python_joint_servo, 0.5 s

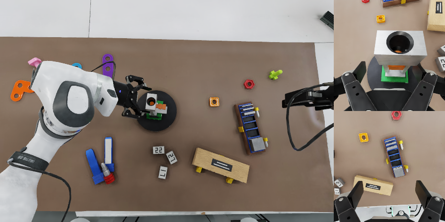R joints 5 -2 0 -96 0 94 10, 544 -358 333, 0 1 -100, -8 -100 -1, 88. L joints -41 20 21 -104 -62 118 110, 595 63 149, -3 -71 -70, -100 7 -3, 85. Camera 459 9 765, 16 -2 -99, 0 -100 2
right.servo_j([0.079, -0.040, -0.007, -1.673, 0.001, 1.635, 0.177])
right.gripper.move(0.088)
left.servo_j([-0.712, 0.343, 0.373, -1.819, -1.074, 2.063, 1.924])
left.gripper.move(0.085)

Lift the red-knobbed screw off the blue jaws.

left.servo_j([-0.745, 0.037, 0.394, -2.130, -0.679, 2.107, 2.062])
left.gripper.move(0.086)
